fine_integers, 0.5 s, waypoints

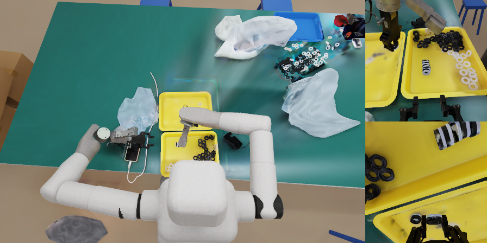R 443 1 62, 20 -9 -98, 34 94 -1, 26. L 324 226 114, 2 -87 -50, -100 -3 0, 39. Camera 16 45 1226, 36 1 -93, 0 -100 -1
44266,81,6179,5106,28811,-740,2618,32445,22627,11428,16043,-15655,9305,3929

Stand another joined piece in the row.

40433,-75,7601,13257,30952,1768,1882,32417,22616,11411,16046,-15655,9310,3989
